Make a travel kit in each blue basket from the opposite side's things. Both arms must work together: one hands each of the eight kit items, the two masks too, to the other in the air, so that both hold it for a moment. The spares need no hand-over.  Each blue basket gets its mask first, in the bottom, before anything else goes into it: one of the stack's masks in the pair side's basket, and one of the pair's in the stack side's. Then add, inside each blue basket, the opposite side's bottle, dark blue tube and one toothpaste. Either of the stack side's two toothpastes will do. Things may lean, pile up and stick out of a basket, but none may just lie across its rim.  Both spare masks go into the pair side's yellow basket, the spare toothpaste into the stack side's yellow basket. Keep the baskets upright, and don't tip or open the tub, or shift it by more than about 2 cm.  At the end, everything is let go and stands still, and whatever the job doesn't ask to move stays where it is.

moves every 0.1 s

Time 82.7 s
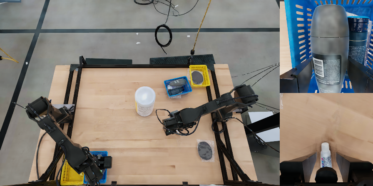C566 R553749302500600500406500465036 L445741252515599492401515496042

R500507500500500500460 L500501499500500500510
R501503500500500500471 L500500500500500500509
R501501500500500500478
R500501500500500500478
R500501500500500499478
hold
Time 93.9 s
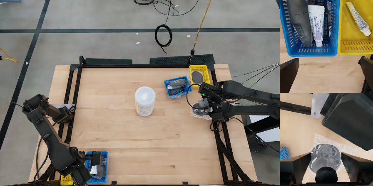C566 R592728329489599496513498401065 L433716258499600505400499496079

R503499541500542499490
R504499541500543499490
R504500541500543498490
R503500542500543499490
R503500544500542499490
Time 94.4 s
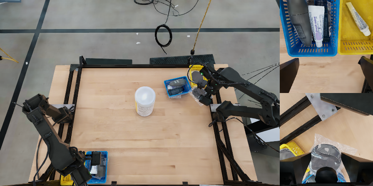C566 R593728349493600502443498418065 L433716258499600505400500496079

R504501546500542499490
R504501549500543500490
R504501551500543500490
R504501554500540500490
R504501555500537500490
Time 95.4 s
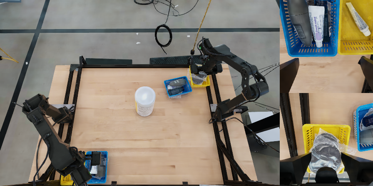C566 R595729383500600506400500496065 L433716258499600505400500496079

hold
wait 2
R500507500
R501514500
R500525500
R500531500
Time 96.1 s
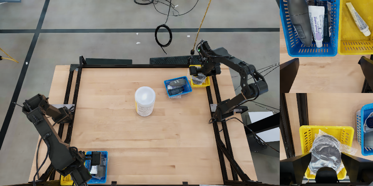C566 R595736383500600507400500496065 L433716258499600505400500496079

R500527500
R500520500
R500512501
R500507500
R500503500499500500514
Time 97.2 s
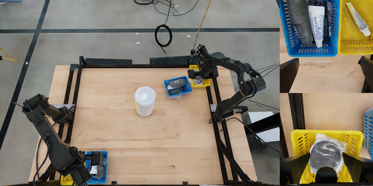C566 R595744384500600506400500496073 L433716258499600505400500496079

R500484500
R501466497
R503452493
R507451480501500500507
R511458466500500500507
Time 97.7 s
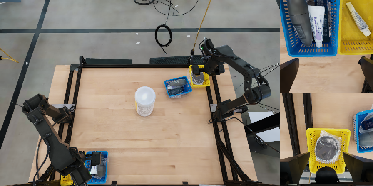C566 R597725378500600506400500496077 L433716258499600505400500496079

R510474470500500500505
R506485480
R503494491
R501499496
hold
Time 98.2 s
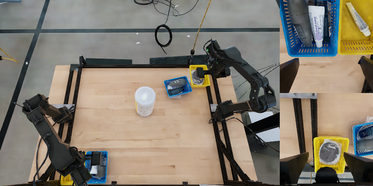C566 R599719372500600506400500495079 L433716258499600505400500496079

hold
hold
hold
hold
hold
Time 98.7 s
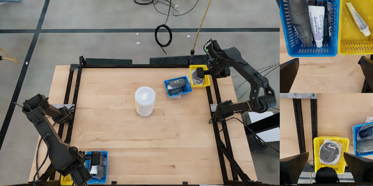C566 R599719372500600506400500496079 L433716258499600505400500496079

hold
hold
hold
hold
hold
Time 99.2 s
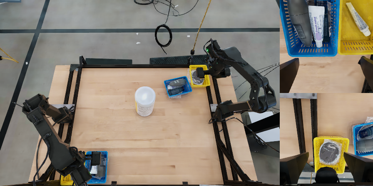C566 R599719371500600506400500496079 L433716258499600505400500496079

hold
hold
hold
hold
hold
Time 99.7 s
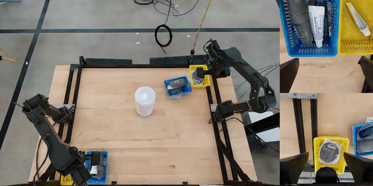C566 R599719372500600506400500496079 L433716258499600505400500496079

done
